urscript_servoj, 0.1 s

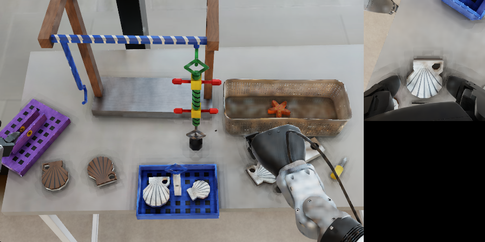R joints -34 -40 57 10 -40 25 3, 348 -123 10, -1 0 -100, 84 54 0, 62, tips -25 61 126, -24 133 118, -53 60 56. L joints -38 53 -27 42 -36 43 25, 377 368 69, 57 -32 -76, 48 88 -1, 39, tips 4 58 128, 3 105 132, 42 40 58. Camera -3 -1 702, 55 5 -83, 6 -100 -2
servoj([-0.5948, -0.6926, 0.9901, 0.1712, -0.7033, 0.4342, 0.0588]) # right
rq_move(88) # right
set_thumb([-0.025, 0.061, 0.126]) # right
set_index([-0.024, 0.133, 0.118]) # right
set_middle([-0.053, 0.060, 0.056]) # right
servoj([-0.6667, 0.9252, -0.4675, 0.7297, -0.6239, 0.7518, 0.4351]) # left
rq_move(149) # left
set_thumb([0.004, 0.058, 0.128]) # left
set_index([0.003, 0.105, 0.132]) # left
set_middle([0.042, 0.040, 0.058]) # left

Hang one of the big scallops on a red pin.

rq_move(190) # right
set_thumb([-0.024, 0.065, 0.126]) # right
set_index([-0.023, 0.130, 0.118]) # right
rq_move(133) # left
set_thumb([0.003, 0.059, 0.128]) # left
set_index([0.003, 0.104, 0.132]) # left
